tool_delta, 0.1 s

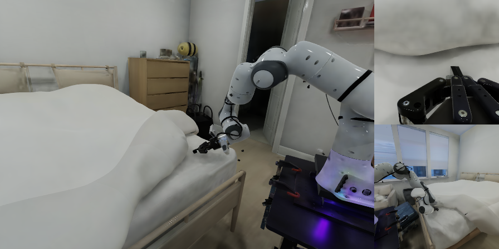R 79 516 1017, -85 51 14, 16 1 99, 1. Camera 561, 2 32 95, 100 -6 0

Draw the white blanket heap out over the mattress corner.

R500502500499501500499
